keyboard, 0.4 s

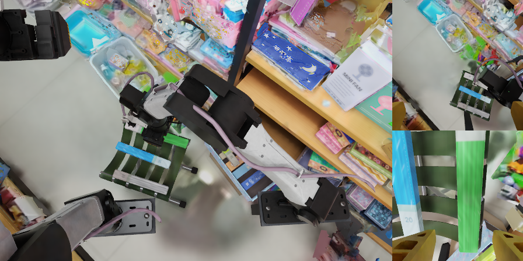R -118 866 252, -8 100 -1, 33 3 94, 48. L -266 378 262, -4 85 52, 100 1 6, 93. Camera 704, 0 96 28, 100 0 0

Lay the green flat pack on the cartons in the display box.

R> f2 x1
